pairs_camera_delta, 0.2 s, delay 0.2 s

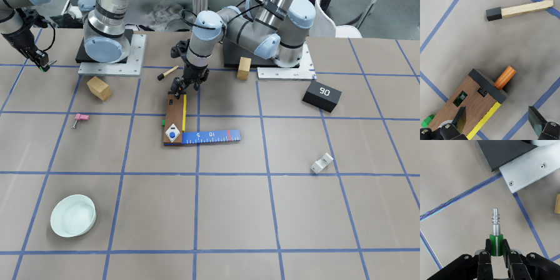R -606 -266 939, -2 45 89, 90 40 -19, 20. L -90 -175 978, -29 50 82, 73 -44 53, 87. Camera 803, 5 -51 -86

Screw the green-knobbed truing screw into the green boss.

R: position x=+0 y=+0 z=+0 grip=-20 | L: position x=+18 y=+82 z=-58 rotation rx=+22.0 ry=-38.2 rz=-20.9 grip=-1
